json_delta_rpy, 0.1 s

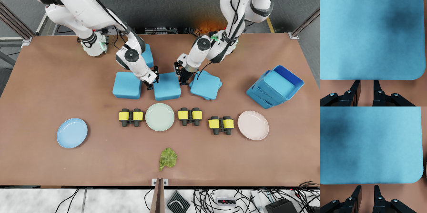R 362 -56 65, -2 20 -98, 99 14 0, 24. L 330 159 63, 4 -21 -98, -99 -14 -1, 24. Camera 823 19 936, -33 -1 -94, 0 100 -1

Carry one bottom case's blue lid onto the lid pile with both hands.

{"right": {"position": {"x": -0.5, "y": 3.1, "z": 0.0}}, "left": {"position": {"x": 0.7, "y": -3.7, "z": -0.1}}}
